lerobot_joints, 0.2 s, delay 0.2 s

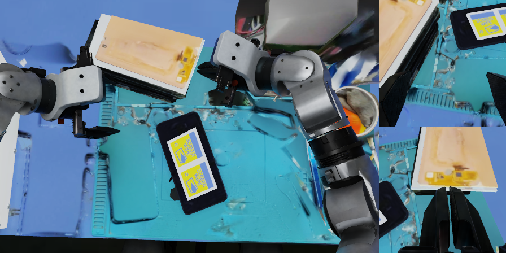R joints -51 -24 23 28 11 22 57, 356 -4 78, 24 81 -53, 96 -29 -1, 2. L joints -69 72 -76 17 -47 2 -61, 295 138 87, 6 -66 -75, -99 -11 2, 77. Camera 148 -3 704, 18 3 -98, 0 -100 -3
{"right_j1.pos": -50.9, "right_j2.pos": -23.7, "right_j3.pos": 23.4, "right_j4.pos": 28.4, "right_j5.pos": 10.9, "right_j6.pos": 21.7, "right_j7.pos": 57.3, "right_grip.pos": 2, "left_j1.pos": -69.0, "left_j2.pos": 71.6, "left_j3.pos": -76.2, "left_j4.pos": 16.7, "left_j5.pos": -46.9, "left_j6.pos": 1.9, "left_j7.pos": -61.1, "left_grip.pos": 93}

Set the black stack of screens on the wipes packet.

{"right_j1.pos": -50.9, "right_j2.pos": -23.7, "right_j3.pos": 23.4, "right_j4.pos": 28.4, "right_j5.pos": 10.9, "right_j6.pos": 21.7, "right_j7.pos": 57.3, "right_grip.pos": 1, "left_j1.pos": -63.0, "left_j2.pos": 73.0, "left_j3.pos": -70.4, "left_j4.pos": 28.4, "left_j5.pos": -68.9, "left_j6.pos": 12.6, "left_j7.pos": -53.4, "left_grip.pos": 100}
